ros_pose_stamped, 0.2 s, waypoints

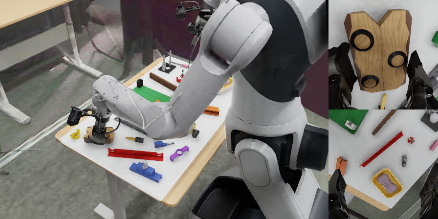R 369 -237 263, 35 24 -91, 57 -82 0, 109. L 487 261 25, 29 0 -96, 48 -87 14, 74. Camera -219 846 883, 43 -64 -64, -83 -56 0
right_pose: {position: {x: 0.3693, y: -0.2365, z: 0.2628}, orientation: {x: -0.933, y: -0.290, z: -0.205, w: 0.064}}
right_gripper: {position: 0.1092}
left_pose: {position: {x: 0.4869, y: 0.2606, z: 0.0246}, orientation: {x: 0.956, y: 0.257, z: 0.140, w: 0.036}}
left_gripper: {position: 0.0738}

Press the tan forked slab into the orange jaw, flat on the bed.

right_pose: {position: {x: 0.3694, y: -0.2366, z: 0.2631}, orientation: {x: -0.932, y: -0.290, z: -0.206, w: 0.064}}
right_gripper: {position: 0.1088}
left_pose: {position: {x: 0.4897, y: 0.2414, z: 0.0591}, orientation: {x: 0.960, y: 0.234, z: 0.149, w: 0.038}}
left_gripper: {position: 0.0332}
